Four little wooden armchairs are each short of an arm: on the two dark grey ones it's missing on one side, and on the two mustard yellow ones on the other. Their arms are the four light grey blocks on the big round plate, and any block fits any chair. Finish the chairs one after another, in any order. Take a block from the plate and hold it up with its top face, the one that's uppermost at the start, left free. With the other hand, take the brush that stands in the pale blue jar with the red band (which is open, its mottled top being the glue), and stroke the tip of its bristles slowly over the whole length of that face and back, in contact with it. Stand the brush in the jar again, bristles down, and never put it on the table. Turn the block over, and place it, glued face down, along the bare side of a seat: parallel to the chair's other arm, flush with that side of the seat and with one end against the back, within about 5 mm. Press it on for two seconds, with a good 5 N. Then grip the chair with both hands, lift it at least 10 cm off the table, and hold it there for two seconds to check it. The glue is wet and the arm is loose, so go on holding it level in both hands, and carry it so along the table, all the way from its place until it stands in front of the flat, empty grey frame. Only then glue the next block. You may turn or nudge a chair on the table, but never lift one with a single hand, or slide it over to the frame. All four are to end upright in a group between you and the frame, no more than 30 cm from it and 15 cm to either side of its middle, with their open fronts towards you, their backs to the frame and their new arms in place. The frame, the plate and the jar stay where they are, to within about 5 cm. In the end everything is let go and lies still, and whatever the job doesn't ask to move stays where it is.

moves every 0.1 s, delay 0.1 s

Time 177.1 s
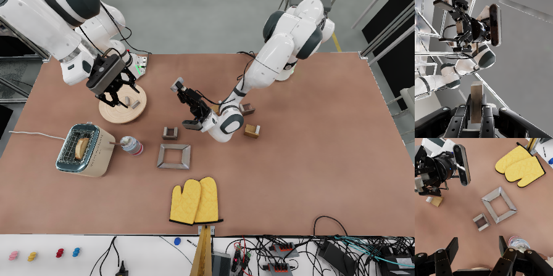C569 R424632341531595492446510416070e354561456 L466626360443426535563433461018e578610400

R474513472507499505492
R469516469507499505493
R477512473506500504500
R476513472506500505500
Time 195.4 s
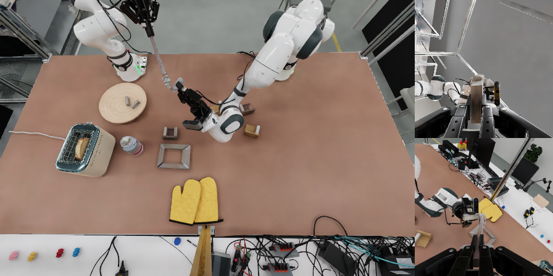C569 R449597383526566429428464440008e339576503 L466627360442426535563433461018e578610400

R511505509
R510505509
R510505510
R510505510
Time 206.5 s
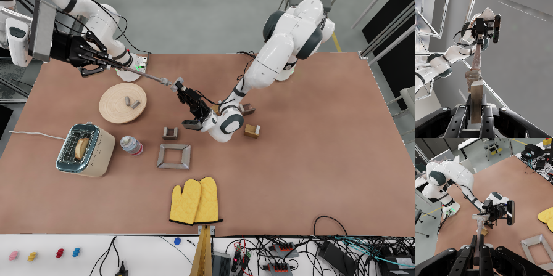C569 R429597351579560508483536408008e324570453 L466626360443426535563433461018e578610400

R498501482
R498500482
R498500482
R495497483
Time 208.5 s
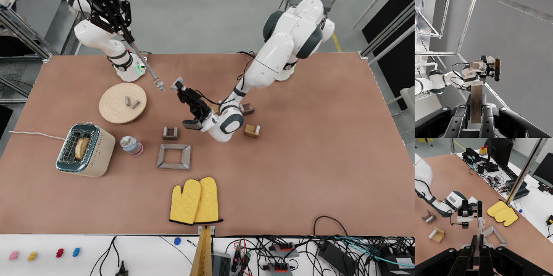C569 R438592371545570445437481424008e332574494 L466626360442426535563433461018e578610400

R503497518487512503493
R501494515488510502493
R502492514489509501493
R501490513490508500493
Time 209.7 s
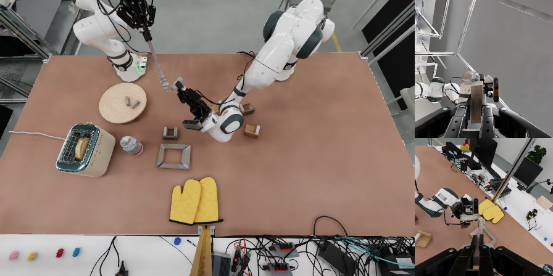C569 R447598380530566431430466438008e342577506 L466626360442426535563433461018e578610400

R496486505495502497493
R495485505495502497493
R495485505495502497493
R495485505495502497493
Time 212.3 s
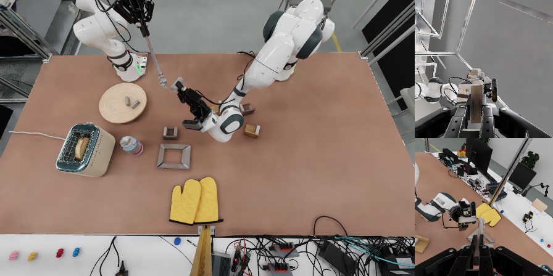C569 R446595381530561427427465441008e340579509 L466626360443426535563433461018e578610400

R501498499
hold
hold
hold
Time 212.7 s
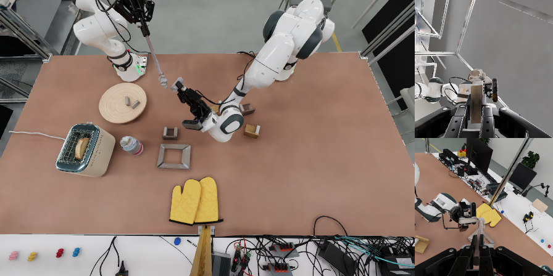C569 R447594381530561427427465440008e340579508 L466626360443426535563433461018e578610400

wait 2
R503502502499500500493
R507505504498500499493
R510506505
R510509506
R509510506
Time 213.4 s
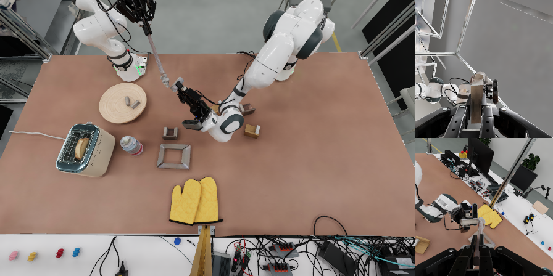C569 R449594382531561427429464440008e341579508 L466626360443426535563433461018e578610400

R508511505
R507510506500502498493
R507509506500502498493
R506509507500502498493
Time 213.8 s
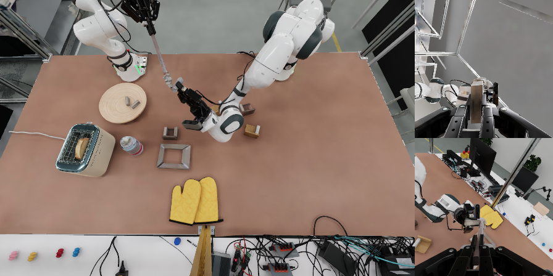C569 R451595384532560427430463439008e341579508 L466627360443426535563433461018e578610400

R506508508500502497493 L500498500
R506507509500503497493 L500498500
R507507511500503497493 L500498500
R507507512500502497493 L499498500
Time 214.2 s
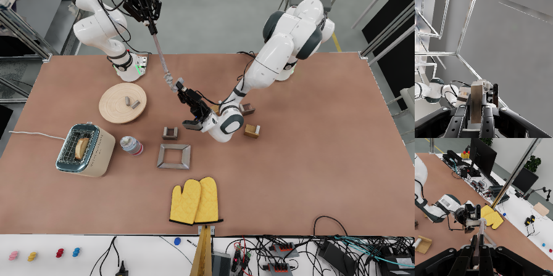C569 R452596385532560427430463439008e341579508 L466627360443426535563433461018e578611400

R507506513501502497493 L499498500
R507506514501502497493 L499498501
R507506515501502497493 L499498501
R507506516501503497493 L498498501
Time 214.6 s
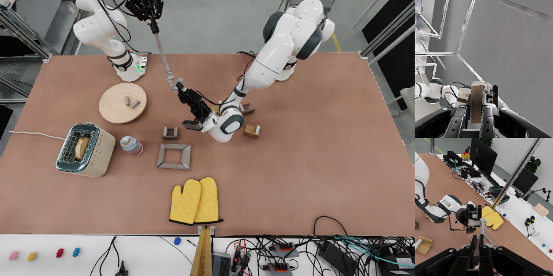C569 R454596386532560426430463440008e342579509 L467627359443426535563433461018e578611400

R506506517501503497492 L498499501
R505507517502503497492 L498499501
R504507517502503498492 L498499501
R504507517502503498492 L498499501
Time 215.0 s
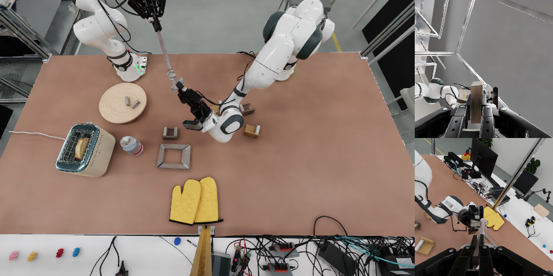C569 R456595388532559426429463440008e342579509 L467627359443426535563433461018e578611400

R504507517502502498492 L498499501
R503508517502502497492 L498499501
R503508517502502497492 L498500501
R503508518502503497492 L498500501
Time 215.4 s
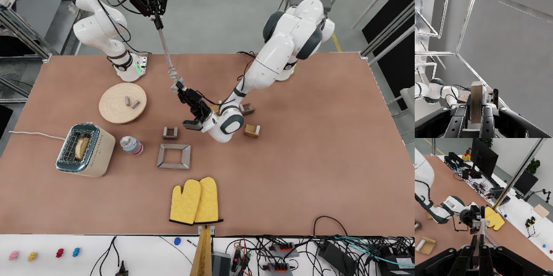C569 R457595390532559426430462440008e342579509 L467626359443426535563433461018e578611400

R503508519502502497492
R503508519502502497492
R503508519503502497492
R503508519503502497492
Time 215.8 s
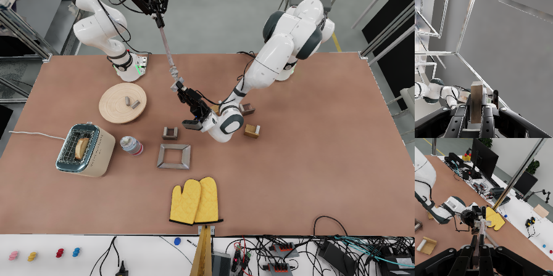C569 R458595392532559425429462440008e342580510 L466626360443426535563433461018e578611400

R504508520503502497493
R504508521503502497493
R503508521503502497493
R501505523503502497493
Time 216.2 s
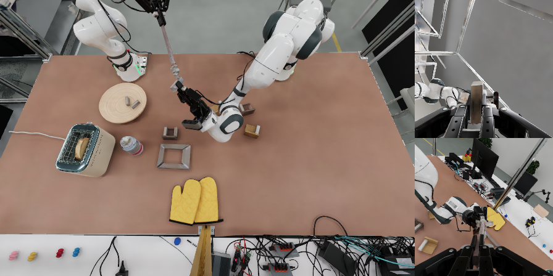C569 R459594394531559425429462440008e342580510 L466626360443426535563433461018e578610400

R498502524503502497493
R495497526503502497493
R491492528503502497493 L502500499
R489493523502503497493 L503501499
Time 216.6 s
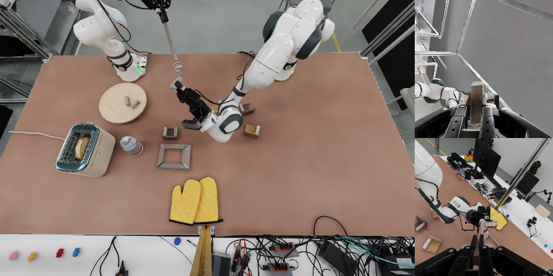C569 R461594398532559426430462440008e341580510 L465626360443426536563432461018e577610400

R488496517502503497493 L503502498
R489500512502503497493 L503503498
R490504509503503497493 L503503498
R491504509503503497493 L503502498
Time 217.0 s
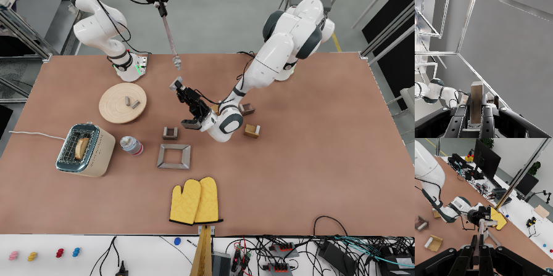C569 R460591401532559426430462440008e340581511 L465626360443426536563432462018e578610400

R491504509503503497493 L503502498
R492503507501503497493 L503502499
R493502505500502498493 L503502499
R495503502 L502501500
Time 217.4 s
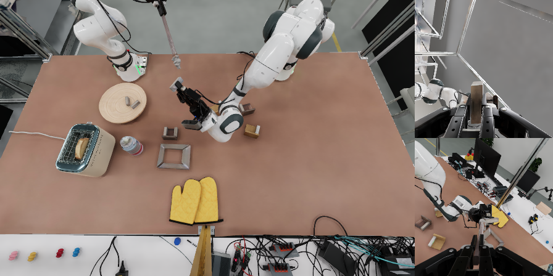C569 R459592403532560427429465440008e339583512 L466626360442426535563432461018e578610400

R496504500
R498503498
R500501497 L501498500
R501499497 L501498500
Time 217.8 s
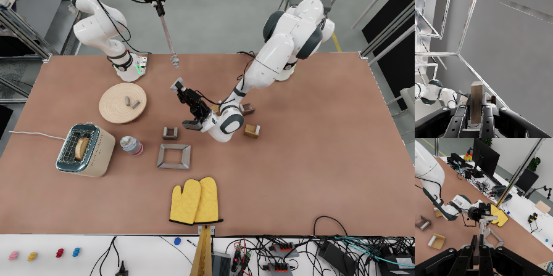C569 R457593404532560426428465441008e338584514 L466627360442426535563432461018e578610400

R502498498 L501498501
R503498499 L501499500
R503498499
R503498500
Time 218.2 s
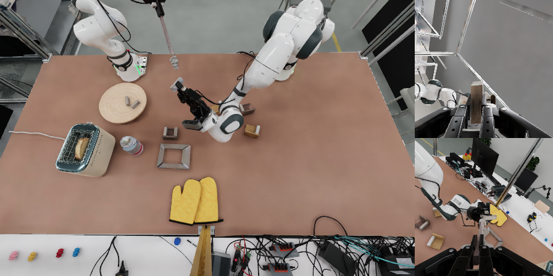C569 R457593403531560426427465441008e338585514 L466626360443426535563433461018e578610400

R503499500
R502499500
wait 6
R494493505500499499493
R488485511500498499493
R479491500504497499493 L505504500499499497490
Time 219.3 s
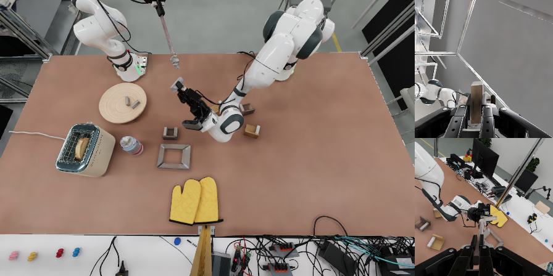C569 R458592403532559426427465441008e338585514 L466626360443426535563433461018e578610400

R470500488507497501493 L510509500497499493490
R471507485508497502493 L511509501496499492490
R471515479509496503493 L517513504494500487490
R474522476510495503493 L521516508492500483490
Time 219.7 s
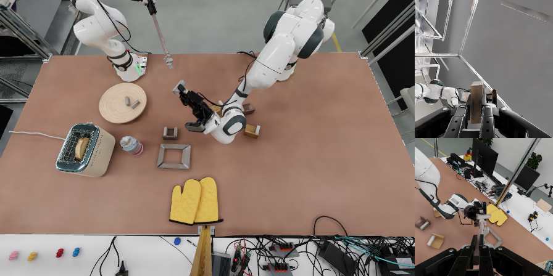C569 R451589399533562429427468439008e336585513 L468629358440428535561430463018e579609400

R480522481509496503493 L519514510493500484490
R481524478511495503493 L521517509492499481490
R482525475512495504493 L523520510491499479490
R486523479511495504493 L519518510491499481490
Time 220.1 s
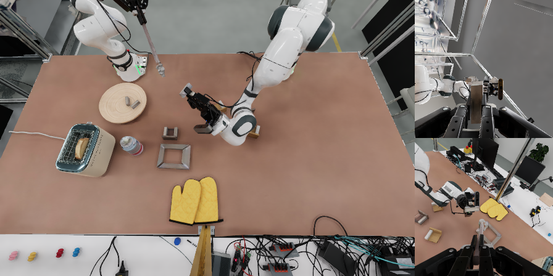C569 R442592391533567434429472436008e333583510 L475634357431439540551421467018e582603401

R486524476511495504493 L522520510490499480490
R485525474512495504493 L524522511490498478490
R489522479511495504493 L520520511491498481490
R487522476512495504493 L522521511490498480490
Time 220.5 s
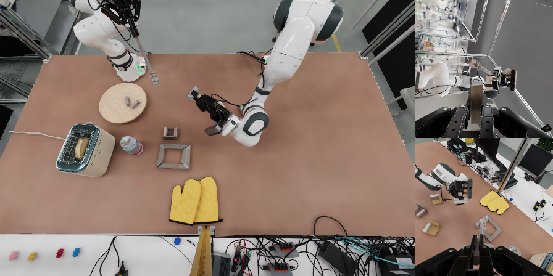C569 R435597383533573440430476432008e333580506 L481639357422455544536411474018e586596404

R486521474512494504493 L524524513489499479490
R490517478511495503493 L519522513490499481490
R489517475511495503493 L522522512490499480490
R488518472512495504493 L525524512489499479490
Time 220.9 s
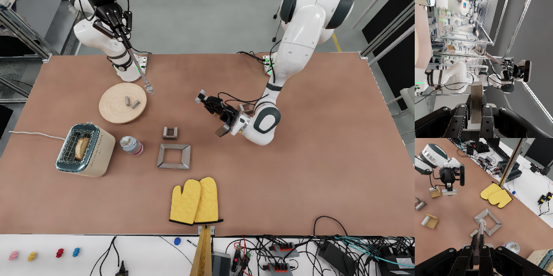C569 R429602375533579448432481429008e333577500 L488645357415473545521404481018e590590407

R491517477511495504493 L521521511490500482490
R489518473512495504493 L524521510490499481490
R488519471512495504493 L526523510489499479490
R491516475511495504493 L523521510491500481490
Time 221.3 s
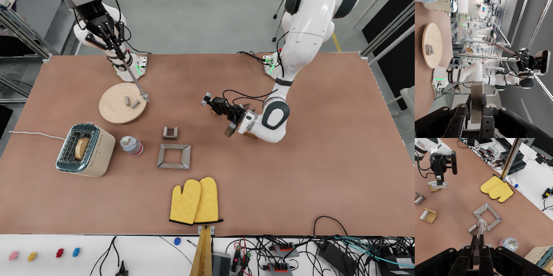C569 R422606367532583455434486426008e334573494 L494651357412491546504401489018e593584411

R490517472511495504493 L526520510490500481490
R488519470512495504493 L528522510490500479490
R491517475511495503493 L524520510491500482490
R489518472511495504493 L526520509490500481490
